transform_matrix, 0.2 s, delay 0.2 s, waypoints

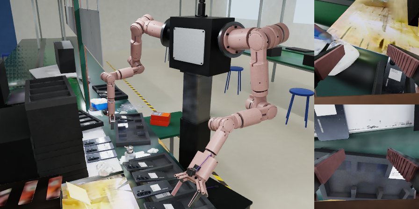R 293 -482 74, 4 -2 -100, -41 -91 0, 80. L 570 447 192, 74 1 -68, -1 -100 -2, 81. Base. Camera 1148 1005 849, -61 -72 -34, -76 65 0
right matrix: 0.913 -0.406 0.036 0.293 -0.405 -0.914 -0.021 -0.482 0.042 0.005 -0.999 0.074; gripper: 0.080
left matrix: 0.675 -0.007 0.738 0.570 -0.021 -1.000 0.010 0.447 0.737 -0.022 -0.675 0.192; gripper: 0.081
base: 0.000 0.000 0.000

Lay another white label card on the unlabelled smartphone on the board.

right matrix: 0.886 -0.463 0.017 0.196 -0.463 -0.886 -0.008 -0.518 0.019 -0.001 -1.000 0.074; gripper: 0.081
left matrix: 0.675 -0.005 0.738 0.570 -0.020 -1.000 0.011 0.447 0.737 -0.022 -0.675 0.192
